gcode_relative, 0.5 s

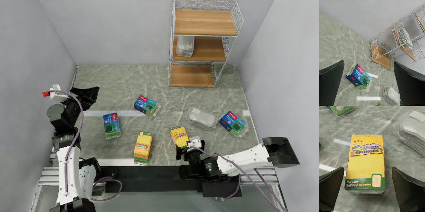R 137 -138 89, 94 26 -23, 27 -96 3, 84. L 295 295 312, 99 -15 -2, -8 -67 73, 85. Camera -170 0 974, 51 -1 -86, 0 -100 1

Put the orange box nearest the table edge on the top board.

T1 G91 G1 X-0.1 Y-0.5 Z-41.4 A-0.6 B-0.1 C0.3 S84.2
